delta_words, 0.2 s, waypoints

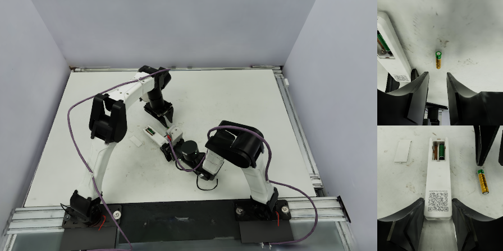R -92 849 463, -71 24 66, 68 0 74, 36. L -92 819 561, 8 99 -10, 66 2 75, 29. Camera 867, 0 83 55, 100 -1 0

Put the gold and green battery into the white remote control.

R right 0 tipaway 0 close 36 L down 4 tipnear 1 tipright 3 open 2
